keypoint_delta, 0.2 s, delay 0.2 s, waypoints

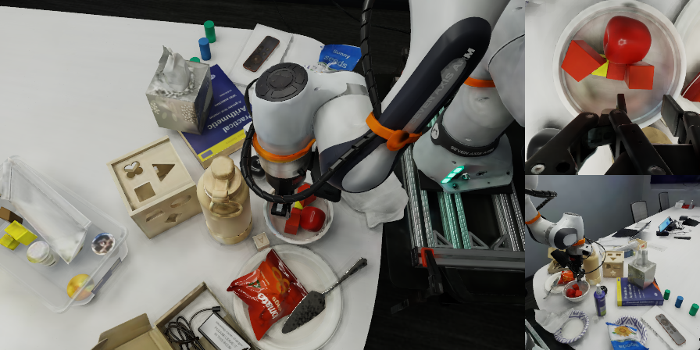R 52 738 311, 8 99 -9, -25 -7 -97, 40. Camera 848, 0 89 46, 100 0 0

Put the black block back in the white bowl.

R472493611510497535464506502
